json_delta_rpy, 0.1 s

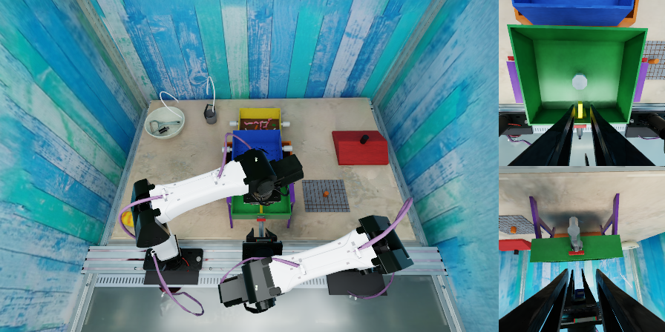R 54 10 180, 79 6 -61, -3 100 7, 35. L 163 1 189, 21 -4 -98, 3 -100 5, 22. Camera -108 22 852, 49 3 -87, 1 -100 -2

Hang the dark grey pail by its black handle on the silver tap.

{"right": {"position": {"x": 7.3, "y": -2.2, "z": 5.3}, "rotation": {"roll": 1.7, "pitch": 0.7, "yaw": -0.7}, "grip": 0.40}, "left": {"position": {"x": 8.1, "y": 3.4, "z": 1.6}, "rotation": {"roll": 0.3, "pitch": -0.8, "yaw": 0.4}}}
